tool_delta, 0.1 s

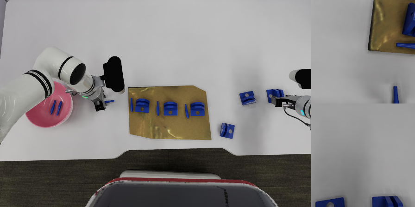R 357 832 188, -3 93 36, 100 0 8, 38. L -218 841 191, 0 100 0, 18 0 -98, 23. Camera 861, -5 98 21, 100 5 0

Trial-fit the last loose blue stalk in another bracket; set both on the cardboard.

R502496507501500500498 L504503508500501499499
